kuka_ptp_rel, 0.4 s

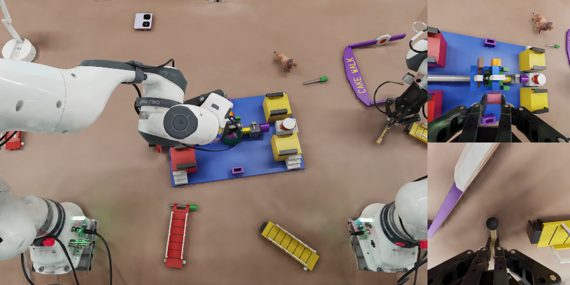R joints -9 21 -11 -133 15 124 5, 361 -630 18, -40 29 -87, -59 -80 0, 7. L joints -47 10 -16 -134 44 165 -114, 265 -21 166, 30 -32 -90, 13 -92 37, 25. Camera -94 15 1027, 35 1 -94, 1 -100 -1

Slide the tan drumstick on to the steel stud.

R: PTP_REL {A1 -0.04, A2 0.03, A3 0.07, A4 -0.04, A5 0.18, A6 0.28, A7 -0.17}
R: GRIP(0.5)
L: PTP_REL {A1 -0.26, A2 0.87, A3 0.28, A4 0.47, A5 1.39, A6 0.17, A7 -1.30}
L: GRIP(0.1)
